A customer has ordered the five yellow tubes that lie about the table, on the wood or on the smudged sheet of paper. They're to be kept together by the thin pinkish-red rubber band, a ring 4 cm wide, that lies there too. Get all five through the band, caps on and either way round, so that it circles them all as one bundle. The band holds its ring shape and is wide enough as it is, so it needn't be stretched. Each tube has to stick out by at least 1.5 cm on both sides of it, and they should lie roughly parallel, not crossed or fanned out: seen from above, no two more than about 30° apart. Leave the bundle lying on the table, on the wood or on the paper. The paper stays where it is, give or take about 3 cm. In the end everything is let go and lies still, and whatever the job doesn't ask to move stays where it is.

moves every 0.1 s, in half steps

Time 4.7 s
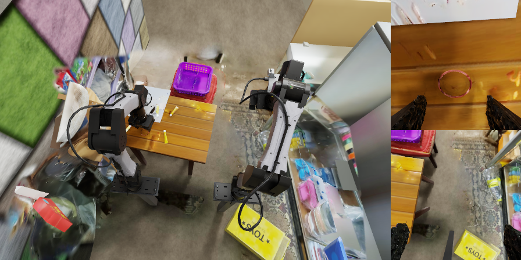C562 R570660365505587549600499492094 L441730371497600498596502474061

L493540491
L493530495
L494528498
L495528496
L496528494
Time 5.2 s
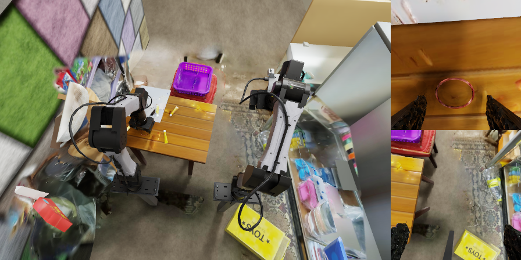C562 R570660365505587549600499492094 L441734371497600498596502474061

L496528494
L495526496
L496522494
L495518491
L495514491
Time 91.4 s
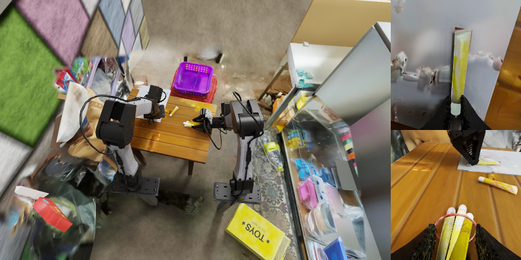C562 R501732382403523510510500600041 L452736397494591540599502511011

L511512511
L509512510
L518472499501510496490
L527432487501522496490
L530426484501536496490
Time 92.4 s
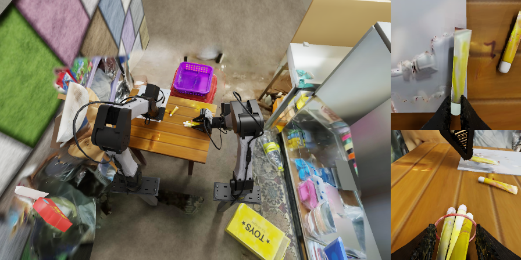C562 R501732382403523510510500600041 L457732392509593534597499476011

L522460511512560496490
L522460511513560494490
L522460511513560494490
L523462513515560495490
L524462514513560494490
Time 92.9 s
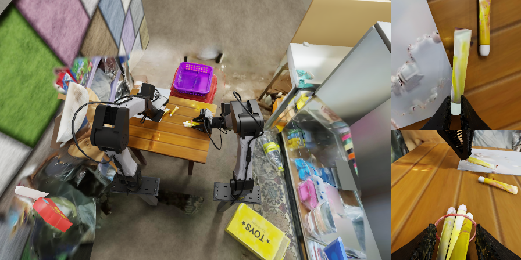C562 R501732382403523510510500600041 L458731390522593529584498445011

L523466512513560494490
L522472511509560493490
L521480506507560494490
L522482505507562494490
L522480500507562494490
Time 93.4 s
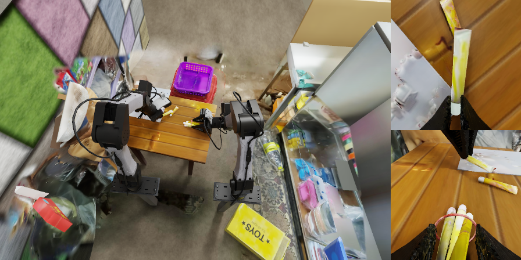C562 R501732382403523510510500600041 L461730391533592521560498420011

L522480498507562494490
L520480497505560493490
L521482496505560493490
L519482495503560493490
L518482492503560493490
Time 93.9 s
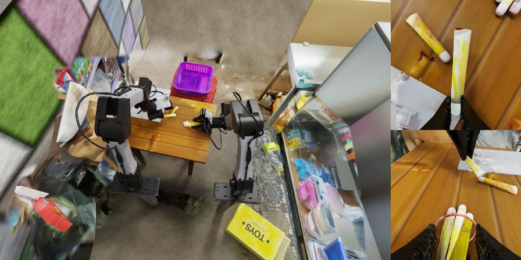C562 R501732382403523510510500600041 L463730390539591510528498404011

L517482490502560494490
L518484488500558494490
L519486486500558494490
L523492486499550493490
L526496484498542495490
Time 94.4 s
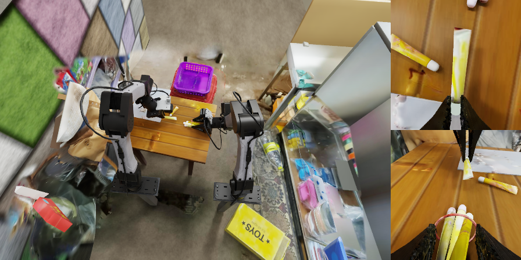C562 R501732382403523510510500600041 L464731390541591497496499400011

L525496486496532494490
L529496488498528495490
L530494490498526495490
L526492493498520495490
L524490494498512495490
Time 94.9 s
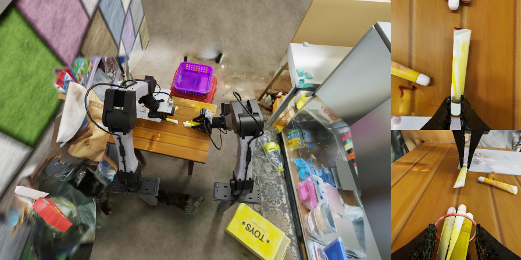C562 R501732382403523510510500600041 L466734389540591491481499402011

L522488494498506495490
L520486493498504495490
L519486495498504495490
L517486494498504495490
L517486496498502495490
L517486496496502494490
L517486496496502494490
L517486496496502494490
L517486496498502495490
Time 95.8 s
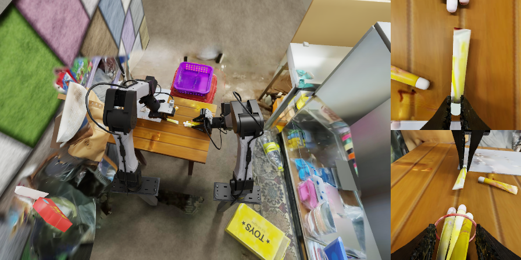C562 R501732382403523510510500600041 L467734389540591490480499402011

L517484496498502495490
L515486495
L512486496
L510486497
L510486497
L510486497
L510486497
L510486497
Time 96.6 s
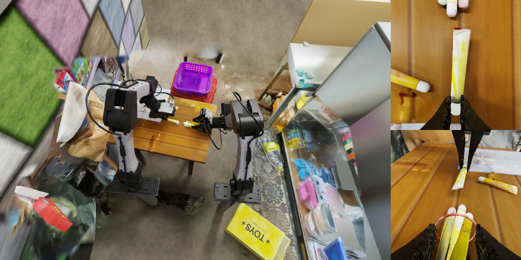C562 R501732382403523510510500600041 L468734389541591490479498402011

L510488497
L506492496
L503494497
L501496498
L500496500
L500496500
L500496500
hold
L500496500
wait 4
L520494497501492503490
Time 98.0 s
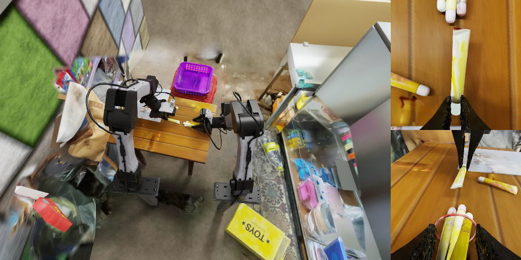C562 R501732382403523510510500600041 L469733388542590489479497402011

L537492493501488503490
L546490493502484505490
L531490497505484504490
L522492505507484503490
L514496508507486503490
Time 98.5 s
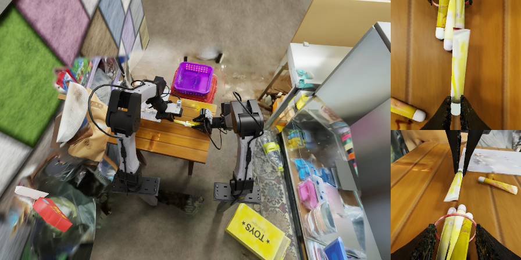C562 R501732382403523510510500600041 L476732385542590488483495402011

L514498508507490503490
L517496507507494503490
L517496507507494503490
L514496508509494504490
L509496510509494504490
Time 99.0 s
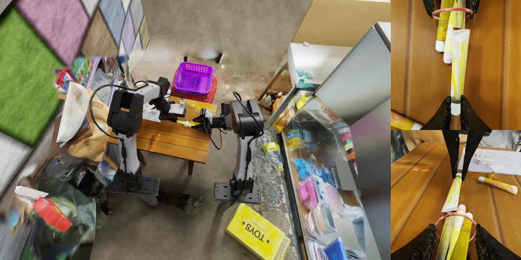C562 R501732382403523510510500600041 L480732384542590488485494401011

L506496511509494504490
L504498512509494504490
L501498513510494502490
L499498513510496502490
L495498513509496504490
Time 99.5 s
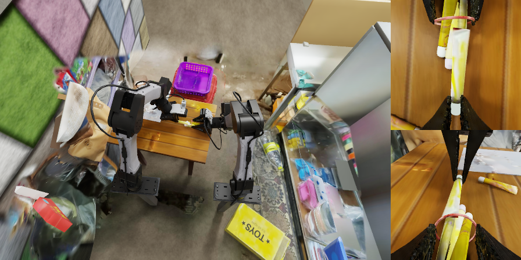C562 R501732382403523510510500600041 L482732384542590488486494401011

L496498511509496504490
L496498511509496504490
L496498511509496504490
L496498511509496504490
L496498511509496504490
L496498511509498504490
L494500509507498503490
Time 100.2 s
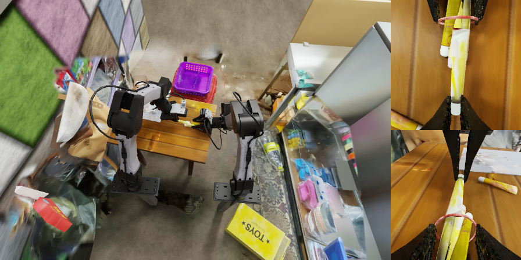C562 R501732382403523510510500600041 L482731385541591491487496401011

L496502505
L497502503
L497502503
L497500503
L497500503
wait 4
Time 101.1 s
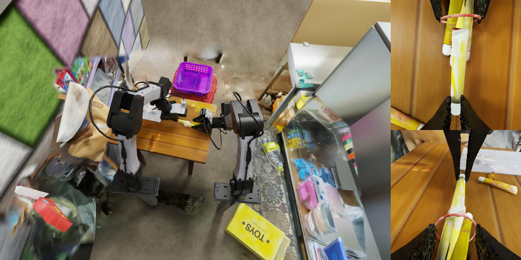C562 R501732382403522510510500600041 L481732386541591493488498401011

hold
hold
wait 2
L517510490499502497490
L535518482500502496490
L533516483
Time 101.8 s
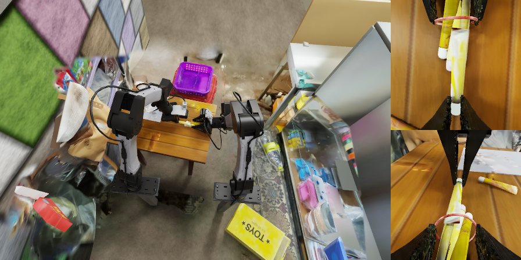C562 R501732382403523510510500600041 L483733384540591492487497401011

L539508488
L540500497
L542502493
L533502494
L531494497
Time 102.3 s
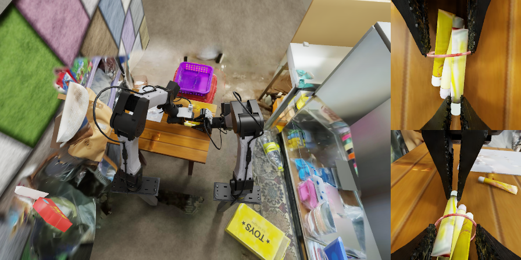C562 R501732382403523510510500600041 L490734382541591493486499401011

L534486501
L533488503
L529490508
L517492511
L510492513
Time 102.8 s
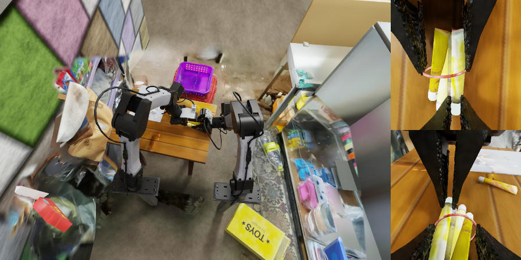C562 R501732382403523510510500600041 L493733380541591492486497401011

L509494515
L509494515
L509494515
L509494515
L509494515
L507496509
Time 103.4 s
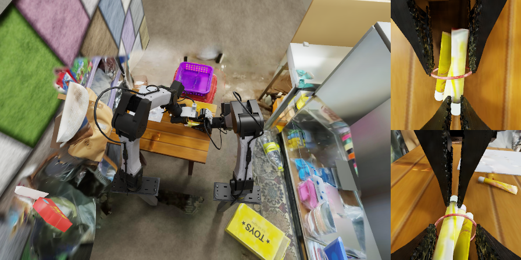C562 R501732383403523510510500600041 L494732382542590494487499401011

L503502503
L501506498
L501506496
L501506496
L501506496
L501508496
L501508496
L501508498
L501506498
L501508498
L500508496
L500508496
L500508496
L500512494
L499516493
L499520491
L499524491
L498524488496502500514
L496524488494502500511
L497524486494502500509
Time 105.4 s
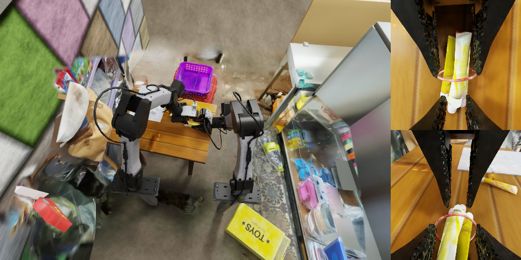C562 R501732382403523510510500600041 L495731383543590495487500401022

L495524485493502501500
L495524485493502501500
L495524485493502501500
L481490488494498500500
L465454490494494500500
L460454499494478500500
L458454507496464499500
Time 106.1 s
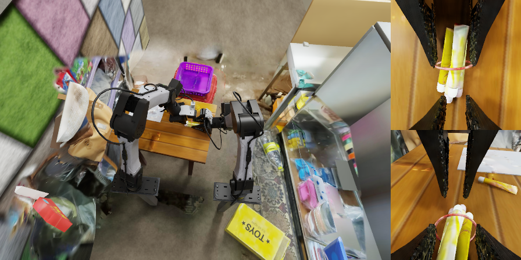C562 R501732382403523510510500600041 L492729383542590495492498400022

L464462515501452498505
L464480514498446499505
L461492517497442501505
L461494527501440503500
L461490534504438501500
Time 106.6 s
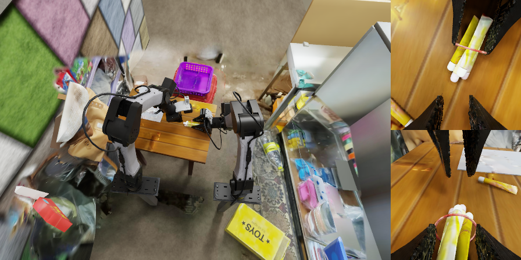C562 R501732382403523510510500600041 L486726384542591505522495403028

L462488536506438502500
L461486538506436500506
L459488537506436500506
L457488537506436502506
L457488537507436503500
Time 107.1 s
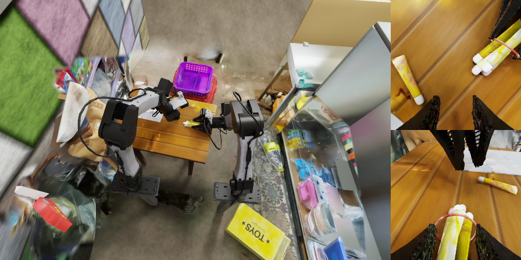C562 R501732382403523510510500600041 L481726389536592518555495416035

L456486539507436503500
L455486538508434501500
L454486540508434501505
L453488537510434502505
L461510534509448504500
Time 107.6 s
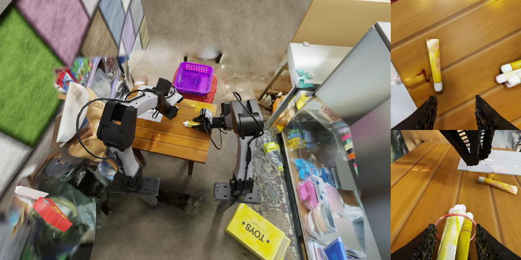C562 R501732382403523510510500600041 L475726393525593528580496440040

L466524530507462505500
L472534526507474505500
L475540524507480505500
L475546518502484505500
L477540514502486505500
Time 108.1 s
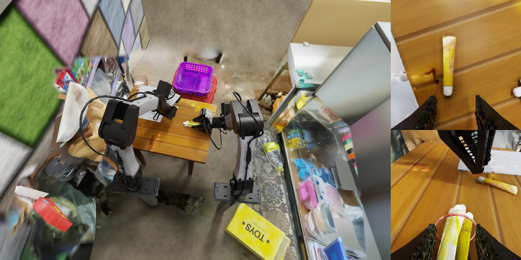C562 R501732382403523510510500600041 L473731395521593532587498451040

L487514516506492502500
L496492516509498499500
L497492514508498501500
L497492514508498501500
L495492513508498501500
L492492514508498501500
L492492514508498501500
L492492514508498501500
L494492515508498501500
L494492515508498501500
L495494513506498500500
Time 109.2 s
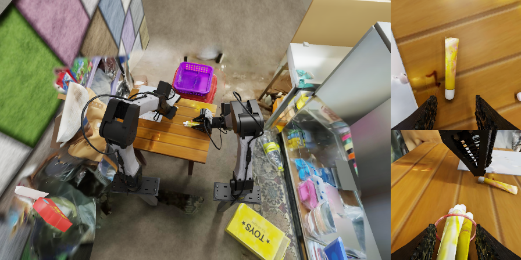C562 R501732382403523510510500600041 L473732396521592533587498451040

L496494511506498500500
L496494511506498500500
L496494511506498500500
L496494511506498500500
L494494510506498500500
L494494509
L493496506
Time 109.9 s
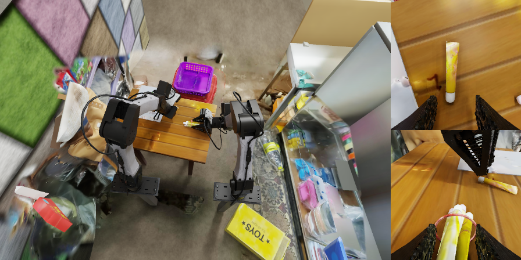C562 R501732382403523510510500600041 L474731397521592534587498451040

L492498503
L492498503
L493498501
L493498501
L493498501
L493498501
L493498501
L493498501
L493498501
L494498500
L496498500
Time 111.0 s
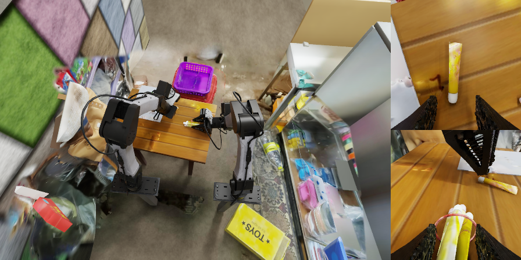C562 R501732382403523510510500600041 L473731397520592535588499452040

hold
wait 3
L497508501500502500500
L495516502
L495522502500504500500
L497522501
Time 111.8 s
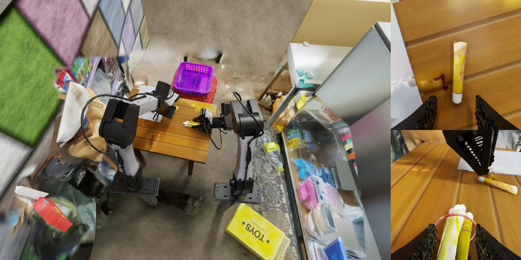C562 R501732382403523510510500600041 L472732398520591536588499453040

L504524501499506502500
L506528502497506501500
L506532500497506501500
L505540498495506502500
L506544496493506501500
